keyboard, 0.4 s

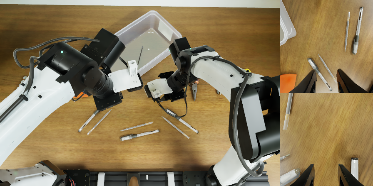R 84 687 248, -41 90 -14, -40 -4 92, 29. L -65 551 198, 23 97 9, 35 0 -94, 26. Camera 747, 1 93 36, 100 -1 0

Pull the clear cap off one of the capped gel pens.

R> a48 f5 s89 e5
